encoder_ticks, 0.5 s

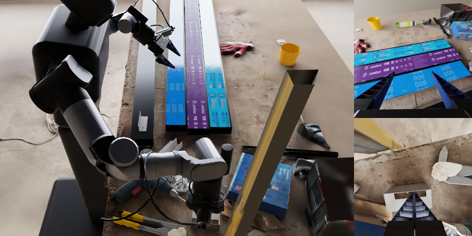R joints -48 -56 39 -68 -58 85 28, 404 -418 18, -5 -23 -97, -98 19 0, 2. L joints 26 36 27 -142 57 58 97, 340 321 175, 78 -22 -58, -26 -96 1, 103. Camera 301 -974 1044, 2 72 -69, 100 -3 0
1504,1415,2488,1276,1390,3016,2361,2,2341,2461,2355,437,2696,2710,3155,103

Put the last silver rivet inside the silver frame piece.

1503,1415,2489,1277,1391,3016,2361,13,2341,2461,2355,437,2696,2710,3155,103
